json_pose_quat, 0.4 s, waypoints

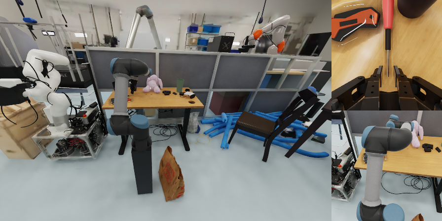R 703 148 746, -14 24 -96, 86 52 0, 20. Camera -626 -76 1245, 86 -13 -49, -12 -99 4
{"arm": {"position": [0.703, 0.148, 0.746], "rotation": [0.122, -0.487, -0.862, -0.070], "gripper": 0.020}}

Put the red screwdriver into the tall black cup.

{"arm": {"position": [0.701, 0.150, 0.729], "rotation": [0.125, -0.488, -0.861, -0.067]}}
